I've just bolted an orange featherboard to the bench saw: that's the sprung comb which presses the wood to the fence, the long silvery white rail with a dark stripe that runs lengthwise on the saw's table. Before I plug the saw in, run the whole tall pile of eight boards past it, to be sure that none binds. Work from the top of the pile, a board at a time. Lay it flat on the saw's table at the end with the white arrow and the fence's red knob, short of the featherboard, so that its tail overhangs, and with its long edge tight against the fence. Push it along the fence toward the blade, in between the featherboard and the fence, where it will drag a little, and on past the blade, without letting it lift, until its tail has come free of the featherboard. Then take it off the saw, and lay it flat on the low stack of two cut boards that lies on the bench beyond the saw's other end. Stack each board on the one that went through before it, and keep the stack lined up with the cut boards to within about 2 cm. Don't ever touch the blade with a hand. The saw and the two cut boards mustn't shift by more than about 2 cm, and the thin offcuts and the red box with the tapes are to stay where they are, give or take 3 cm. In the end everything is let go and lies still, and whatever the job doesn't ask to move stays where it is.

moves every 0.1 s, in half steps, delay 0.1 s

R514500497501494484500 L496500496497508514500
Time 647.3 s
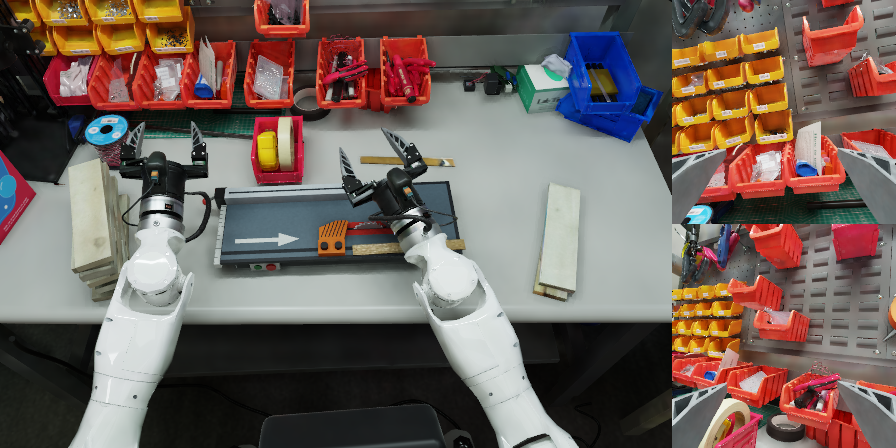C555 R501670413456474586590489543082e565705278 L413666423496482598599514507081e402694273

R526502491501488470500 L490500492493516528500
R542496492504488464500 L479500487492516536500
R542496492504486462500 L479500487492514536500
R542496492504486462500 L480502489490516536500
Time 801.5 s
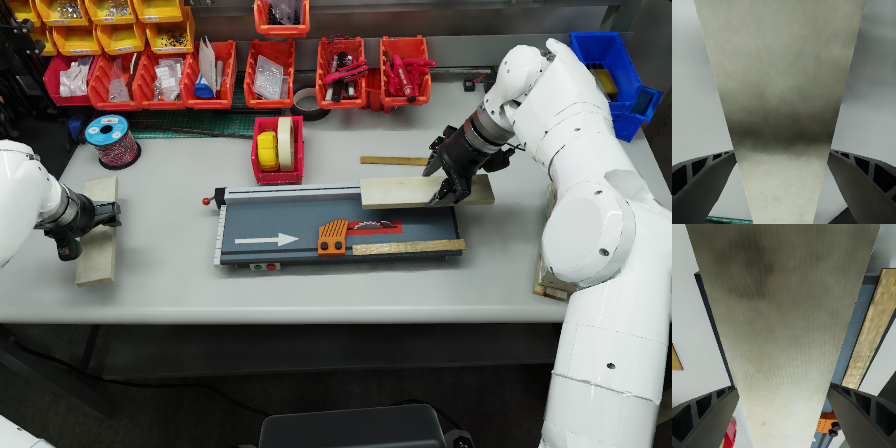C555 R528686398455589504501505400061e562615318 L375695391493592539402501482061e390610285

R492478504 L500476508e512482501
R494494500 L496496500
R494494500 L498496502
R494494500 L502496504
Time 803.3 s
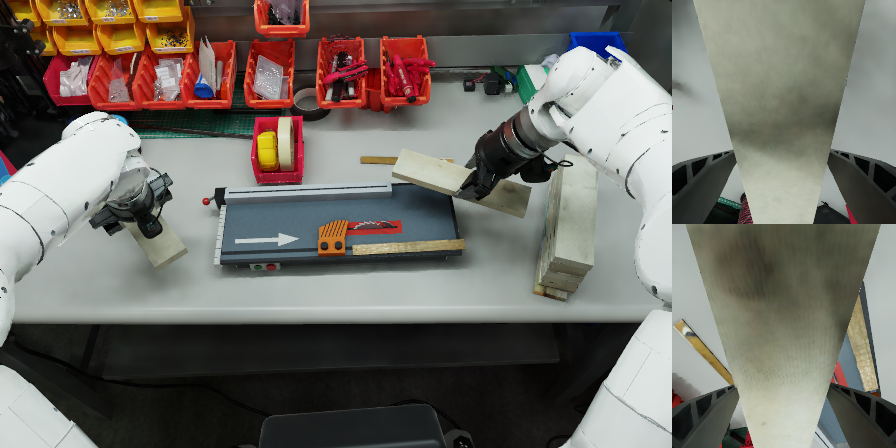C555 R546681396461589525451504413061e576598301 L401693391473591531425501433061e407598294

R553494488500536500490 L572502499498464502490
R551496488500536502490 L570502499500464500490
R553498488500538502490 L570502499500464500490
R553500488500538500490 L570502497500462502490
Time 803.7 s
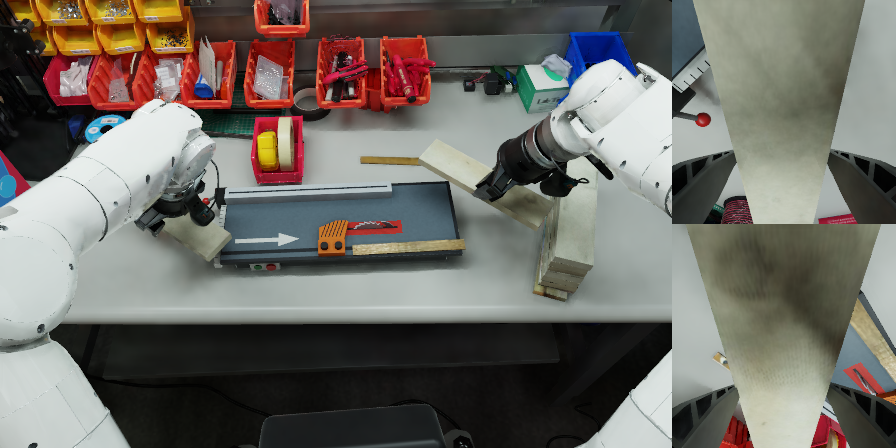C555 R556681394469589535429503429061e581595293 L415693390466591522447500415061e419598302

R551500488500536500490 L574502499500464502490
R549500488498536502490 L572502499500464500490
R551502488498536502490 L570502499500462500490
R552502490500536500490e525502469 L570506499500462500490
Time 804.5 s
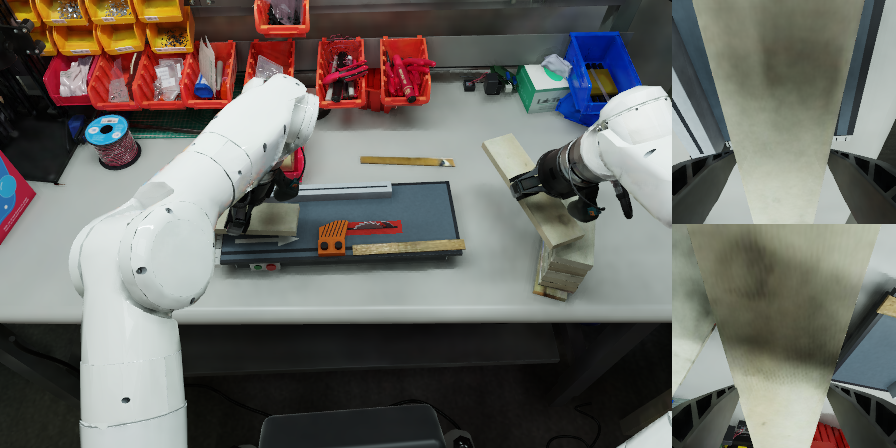C555 R576680391490589545403502476061e588592282 L443697389459591501498501400061e444610315

R551502486498538500490 L510550500
R553502488498538500490e480480493 L498532498e510508502
R553500488498536500490e474478497 L498516498e512498499
R559502489498536498490 L492502502502500502521
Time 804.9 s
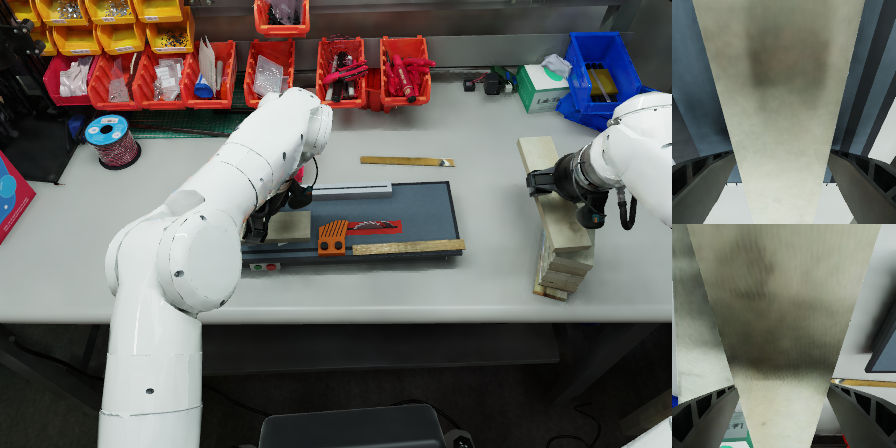C555 R585680389501589546400499503061e586590280 L445704389460592499501499400061e448615317

R557504489500536498490 L492500502502500502521
R553510488500534498490 L496494502514500501517
R551518488498534498490 L500486504528500501500
R530528493498520498490 L504480502532500499500
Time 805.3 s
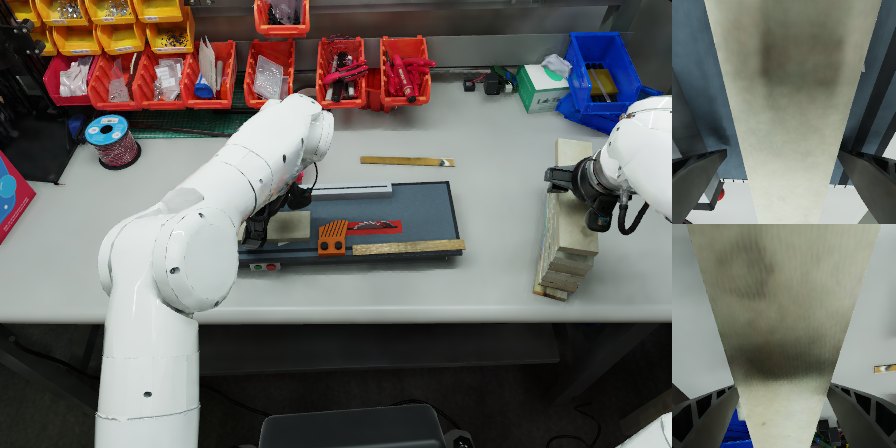C555 R595682387512589544404499529061e583588281 L444703391459590510501512401080e446610315

R514536497498506498490 L506482502532502499500
R506528494 L503488518524502499500
R506518494 L504494534518500499500e500494496
R504508498500500500521 L500498540516500499500e510502502
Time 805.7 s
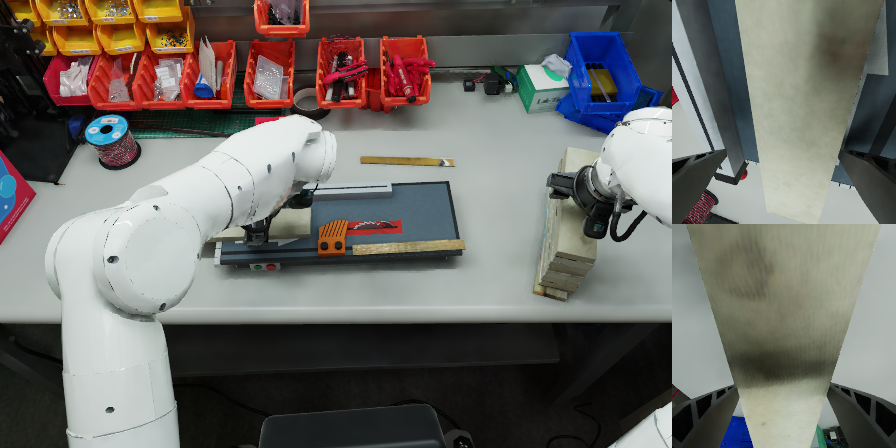C555 R597686387514589543405500531061e582588282 L446700395460587528501531405081e441603311

R504506498500500500521 L494498536512500503500
R504486496500500500517 L495500518
R502470494 L498502504
R504470498 L496502502
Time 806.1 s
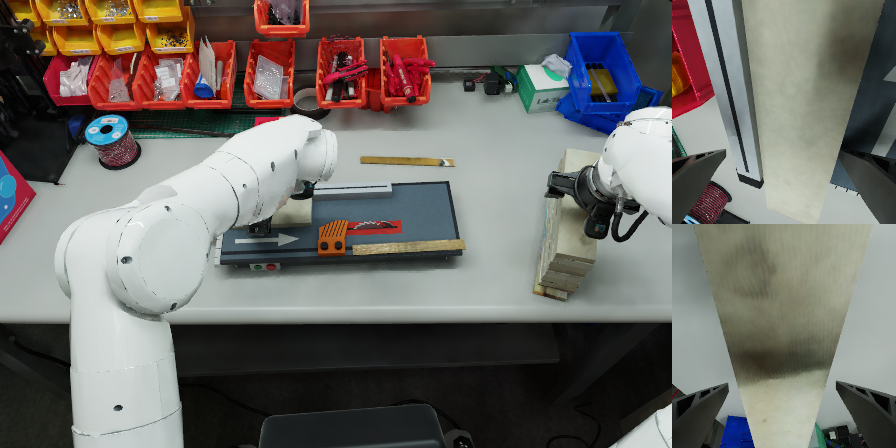C555 R596684387513589543405499531080e582588281 L446700399459585532501535406081e442604312

R504474494 L496502502
R502480490 L496502502
R500482490 L496500502e512494497
R502488490 L496500502e514492495
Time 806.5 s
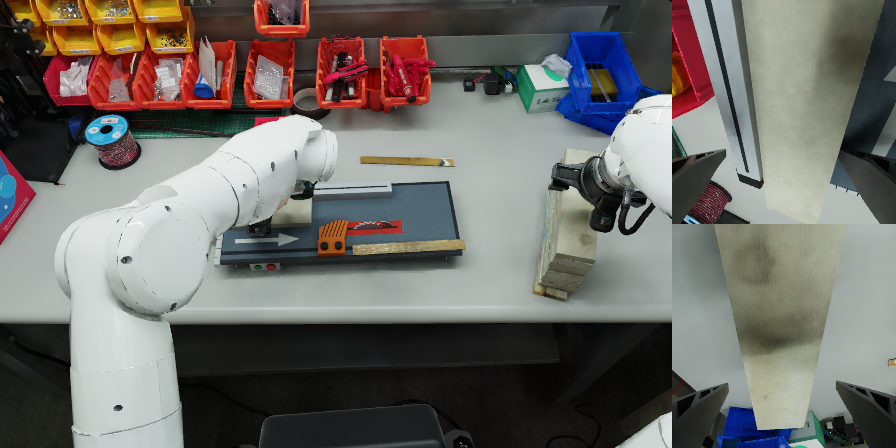C555 R596679386513589544405499531080e582586279 L446700399459586532501535406081e443604311

R502488490 L496496504
R502490490 L498498502
R502488490
R502492490
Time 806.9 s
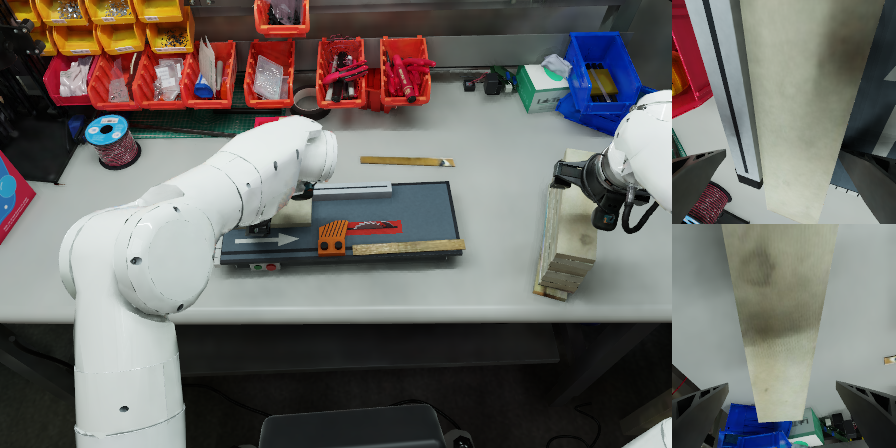C555 R596676385513589544405499531080e581585277 L445700399459585532501535406081e444603311

R502496494
R504502496
R504502496
R504502496
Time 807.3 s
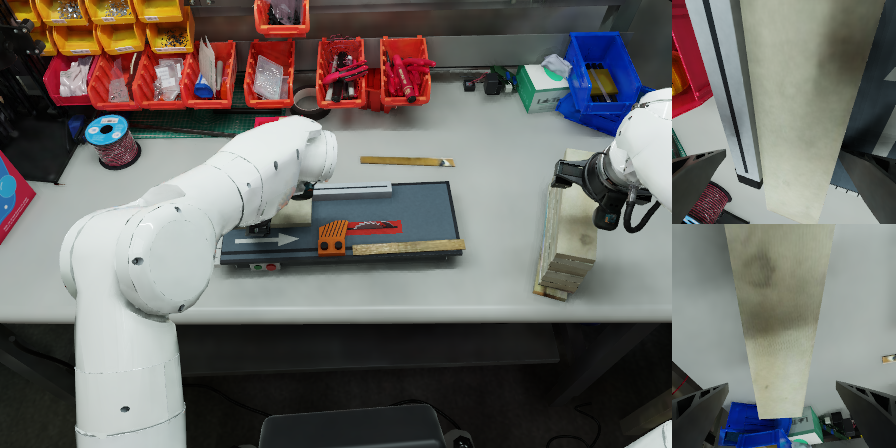C555 R596676384514589544405499531080e581585276 L445700399459585532501535406081e444603311

R504502496
R502502498
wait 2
L486498489500502496500
L475498477500502494500
L453498478499504486500
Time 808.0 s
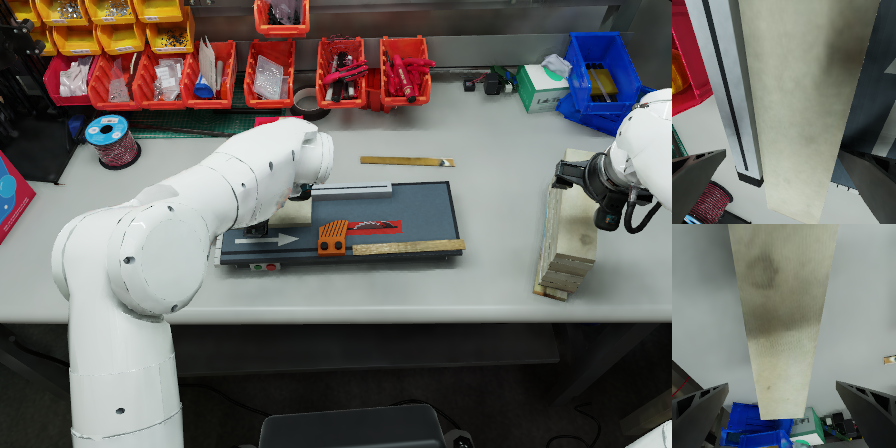C555 R596676384514589543405500531080e581585276 L442699398460585534500537407081e439601309

L443504485497508478500
L442502491499504482500
L442502491499504482500
L440504491497508478500
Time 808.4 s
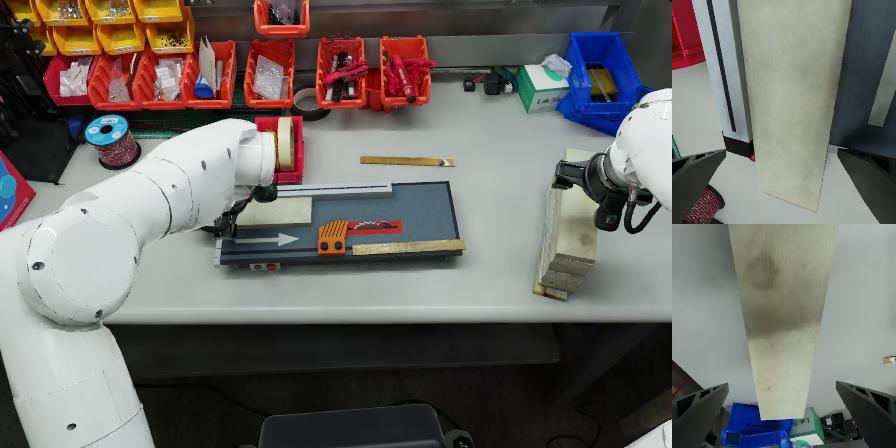C555 R596676384514589543405500531080e581585276 L432699397474590535499536407081e424599304

L430502493499504478500
L434502493499504478500
L434502493499506476500
L434502495499506480500
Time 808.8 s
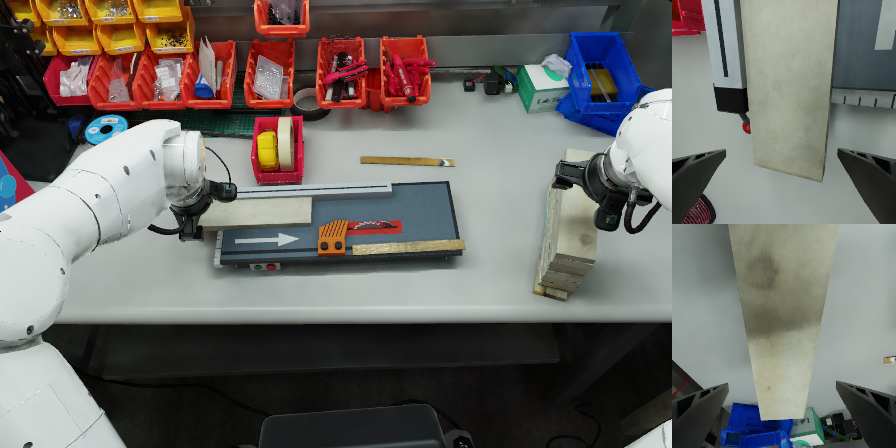C555 R596676384514589543405500531080e581585276 L416699397492593537500537407081e411601299

L449502512499504484500
L463502530499502488500
L488508539498500494500
L512508543
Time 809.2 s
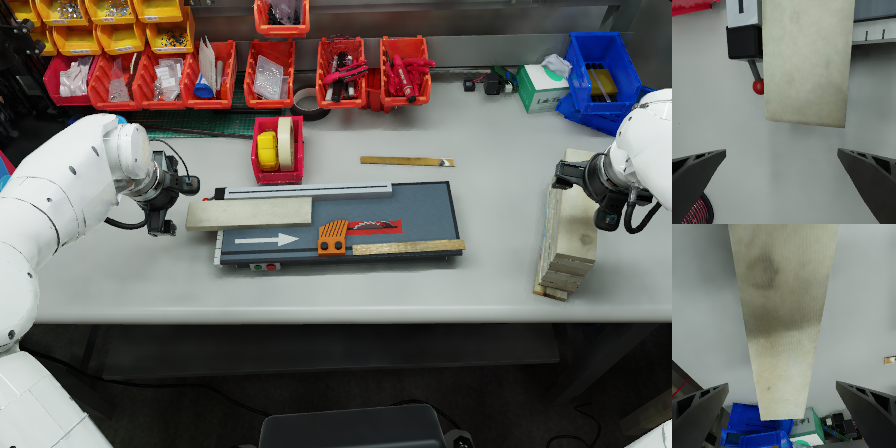C555 R596676384514589543405500531080e581585276 L409699402498593537501537407081e407604299

L547506526
L560506509e513508515
L570506499e512504511
L574506495
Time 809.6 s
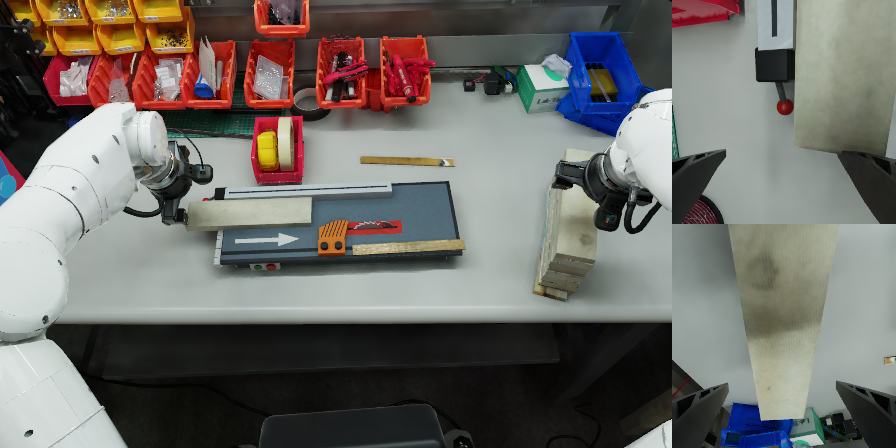C555 R596676384514589543405500531080e581585276 L419699407498593537501537407081e411606304

L580506496496504496500
L584506496496504496500
L564508495
L576508494498504494500
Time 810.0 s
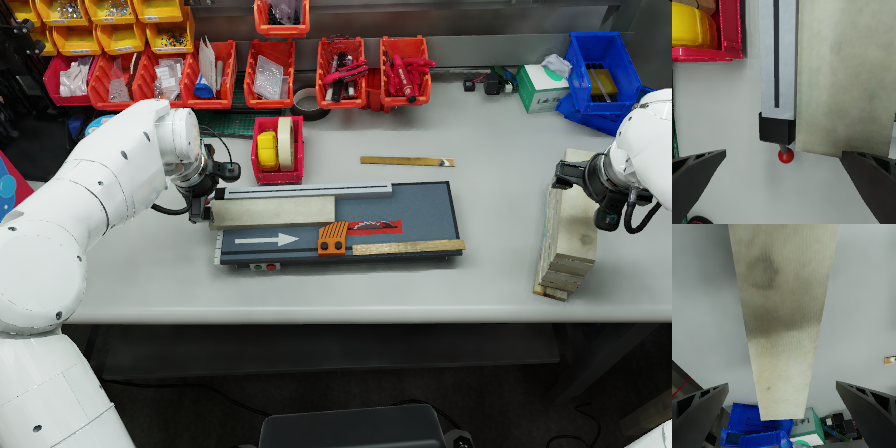C555 R596676384514589543405500531080e581585276 L427699407497593537501537407081e415606306

L598508495498504492500
L584508492496504494500
L580506492496504494500
L582506492498504494500
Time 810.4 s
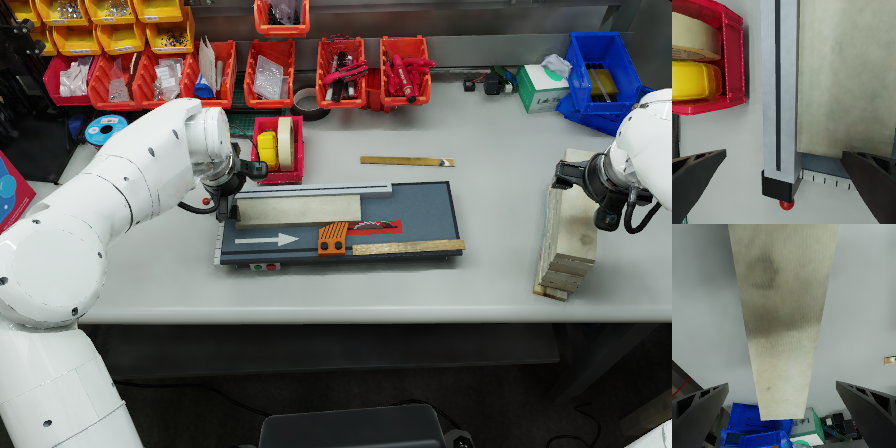C555 R596676384514589543405500531080e581585276 L443699408501593537501537407081e419606308

L578506494498504494500e517510513
L581508490496504494500e519514515
L586508492496504494500
L580508492496504496500
